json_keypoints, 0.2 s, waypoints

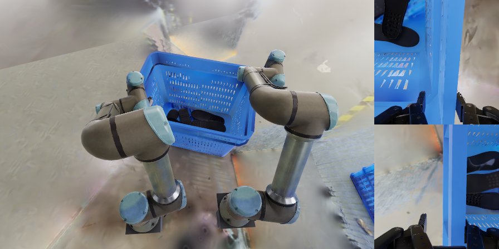R 644 -459 451, 1 6 -100, 29 96 6, 49. L 535 276 473, 6 19 -98, -96 29 0, 45. Camera -154 12 1458, 52 -2 -85, -5 -100 -1
{"right": {"points": [642.9, -465.7, 571.1, 633.9, -491.9, 449.4, 653.7, -426.3, 453.2]}, "left": {"points": [528.3, 252.9, 591.0, 503.8, 285.3, 473.4, 566.3, 266.5, 473.3]}}

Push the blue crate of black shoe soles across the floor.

{"right": {"points": [638.1, -473.7, 573.0, 629.2, -499.6, 451.3, 648.9, -435.0, 454.9]}, "left": {"points": [537.8, 247.5, 590.9, 513.7, 279.5, 473.2, 575.9, 261.0, 473.3]}}
